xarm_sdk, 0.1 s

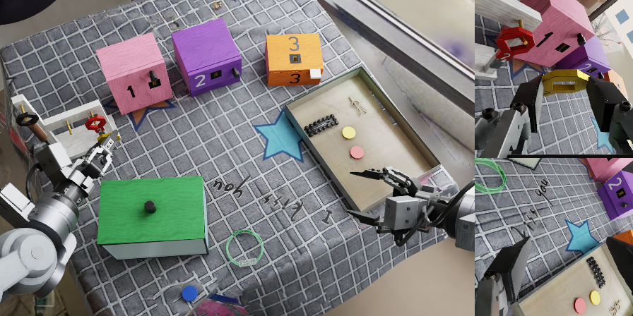R 360 -186 172, 53 65 -54, 81 -19 55, 70. L 546 239 169, 83 -41 -38, -4 -73 69, 40. Camera 109 68 987, 40 -7 -92, -17 -99 0
right.set_servo_cartesian([360.1, -185.9, 171.7, 134.6, -39.0, 109.3])
right.set_gripper_position(601)
left.set_servo_cartesian([546.2, 238.6, 169.3, 118.9, -38.4, 45.1])
left.set_gripper_position(342)

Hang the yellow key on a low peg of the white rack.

right.set_servo_cartesian([340.4, -203.5, 171.6, 141.0, -41.6, 98.8])
right.set_gripper_position(607)
left.set_servo_cartesian([554.7, 290.4, 161.4, 118.9, -31.0, 56.8])
left.set_gripper_position(246)
